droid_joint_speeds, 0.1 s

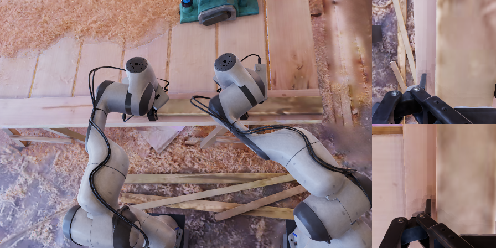R joints 52 5 -19 -98 -8 95 -57, 473 -48 833, -2 -21 -98, -100 -1 3, 80. L joints -24 -16 18 -120 8 102 79, 468 315 834, -3 6 -100, 100 2 -3, 80. Camera -5 -9 1986, 33 16 -93, 5 -99 -15

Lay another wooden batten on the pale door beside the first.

[0.00, 0.01, -0.01, 0.02, 0.00, 0.00, 0.00, 0.08, 0.01, -0.05, 0.00, -0.05, -0.01, 0.02, -0.01, 0.09]
